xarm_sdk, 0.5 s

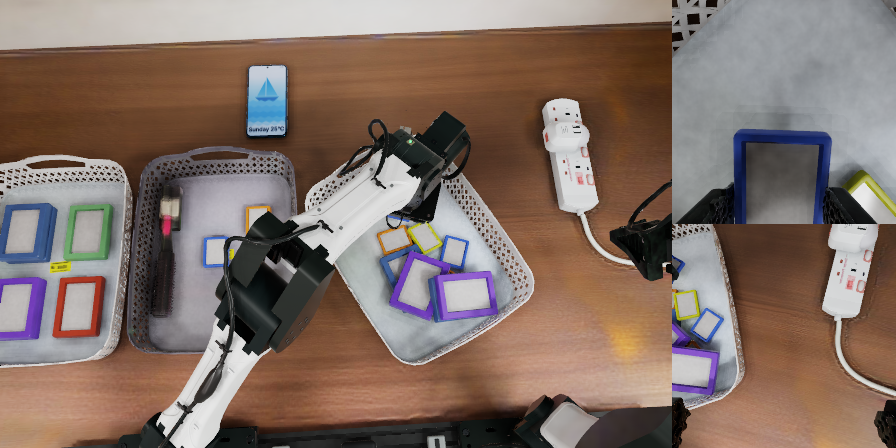R 241 -373 261, 53 23 -82, 24 -96 -11, 88. L 377 -91 44, 20 -5 -98, -29 -96 -1, 38. Camera 16 28 905, 36 -1 -93, -4 -100 -1
right.set_servo_cartesian([241.0, -372.7, 261.5, -172.2, -34.2, 9.9])
right.set_gripper_position(850)
left.set_servo_cartesian([377.4, -91.1, 44.2, -179.4, -12.0, -16.7])
left.set_gripper_position(368)

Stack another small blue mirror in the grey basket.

right.set_servo_cartesian([241.2, -372.6, 261.5, -172.3, -34.2, 10.0])
left.set_servo_cartesian([343.5, 50.4, 154.7, -181.7, -18.2, -9.0])
left.set_gripper_position(0)
